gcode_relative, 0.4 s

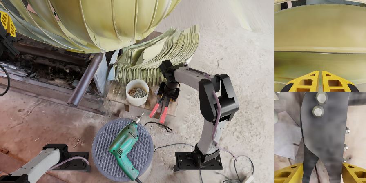R 327 -186 25, 1 1 -100, -39 -92 -1, 47. L 244 304 576, 100 -2 2, -2 3 100, 2. Camera -100 -5 835, 50 -2 -87, 0 -100 2

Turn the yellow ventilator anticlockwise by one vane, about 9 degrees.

T1 G91 G1 X3.9 Y8.4 Z2.2 A0.6 B-0.4 C0.1 S94.0
T2 G91 G1 X-0.7 Y-0.4 Z0.2 A-0.1 B-0.5 C0.3 S3.0
